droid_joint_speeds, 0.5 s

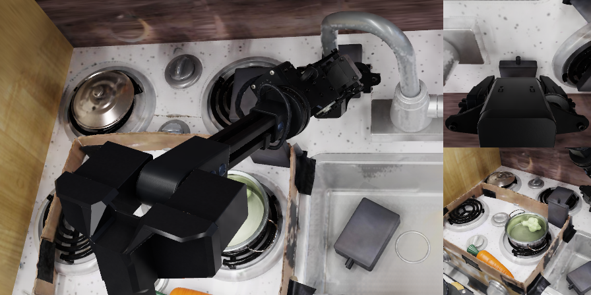R joints -19 27 17 45 15 123, 412 -110 43, 58 -3 -82, 3 100 -1, 52. Camera 9 -191 705, 41 28 -87, 9 -96 -26

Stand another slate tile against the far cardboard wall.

[0.00, 0.05, -0.01, 0.11, -0.02, -0.11, 0.00]
